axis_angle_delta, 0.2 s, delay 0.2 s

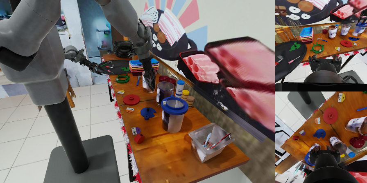R 553 -143 183, 24 -14 -96, 62 79 4, 34. L 295 341 114, 77 -20 -60, -25 -97 0, 89. Camera 266 -771 590, 25 81 -53, 96 -29 -1

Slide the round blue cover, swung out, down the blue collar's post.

right position: -3.6 3.2 -8.0; rotation: -0.42 -0.21 0.88 7.3; gripper: 3.3
